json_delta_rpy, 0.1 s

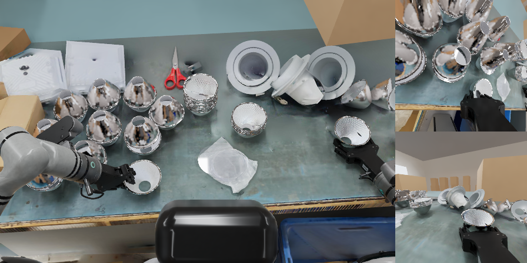R 444 -396 19, 91 31 -26, 32 -95 0, 63. L 314 174 54, 24 -39 -89, 31 -84 44, 18. Camera -82 12 879, 55 -1 -84, -2 -100 0

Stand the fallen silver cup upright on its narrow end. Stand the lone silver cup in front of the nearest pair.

{"right": {"position": {"x": -7.5, "y": -2.3, "z": 2.5}, "grip": 1.00}, "left": {"position": {"x": -1.6, "y": 1.2, "z": 2.9}}}
